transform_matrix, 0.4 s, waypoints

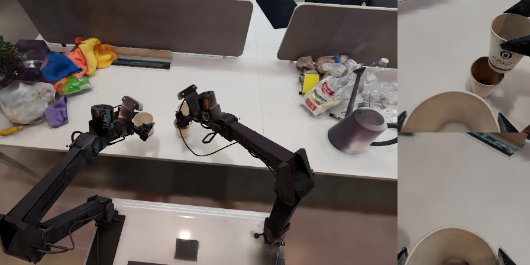R 396 56 201, 60 60 -52, 71 -70 1, 73. L 318 198 216, 73 -45 -51, -52 -85 1, 73. Camera -124 -31 871, 53 3 -85, 9 -100 2
right matrix: 0.364 0.712 0.601 0.396 0.378 -0.703 0.603 0.056 0.851 0.007 -0.525 0.201; gripper: 0.073
left matrix: 0.435 -0.521 0.734 0.318 -0.259 -0.854 -0.452 0.198 0.862 0.006 -0.506 0.216; gripper: 0.073

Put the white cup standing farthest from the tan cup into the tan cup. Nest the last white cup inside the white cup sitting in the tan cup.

right matrix: 0.379 0.691 0.616 0.402 0.362 -0.723 0.588 0.078 0.852 0.001 -0.524 0.189; gripper: 0.071
left gripper: 0.070
